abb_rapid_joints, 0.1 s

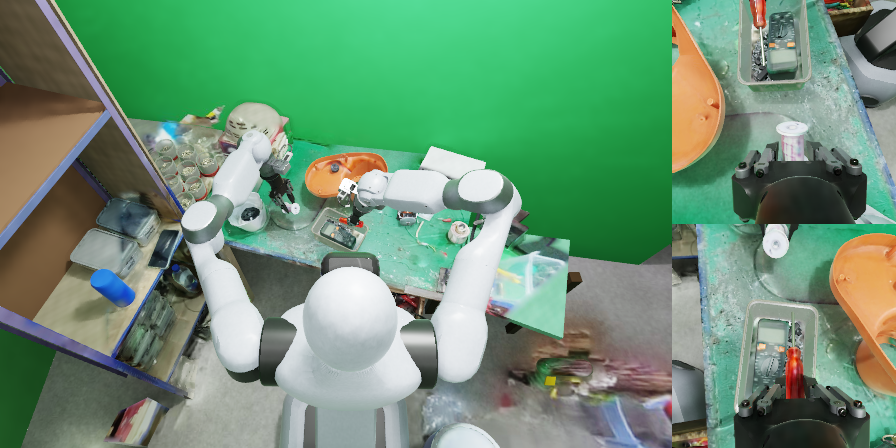R joints 48 71 -102 89 96 -40 -10, 543 -19 112, 22 20 -95, 91 -39 13, 23. L joints -20 -62 58 -41 -12 -17 85, 611 202 97, -15 -28 -95, -88 48 0, 39. Camera -199 14 1310, 52 1 -85, 1 -100 -1
T_ROB_R: MoveAbsJ [48.4,70.9,-101.6,88.7,96.1,-40.2,-10.2], vmax, fine, tool0;
T_ROB_R: g_MoveTo 22.8;
T_ROB_L: MoveAbsJ [-19.7,-61.6,57.9,-41.1,-12.0,-17.1,84.6], vmax, fine, tool0;
T_ROB_L: g_MoveTo 38.8;

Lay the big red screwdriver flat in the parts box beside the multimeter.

T_ROB_R: MoveAbsJ [50.1,72.7,-103.8,87.8,96.2,-38.9,-12.1], vmax, fine, tool0;
T_ROB_R: g_MoveTo 0.0;
T_ROB_L: g_MoveTo 0.0;
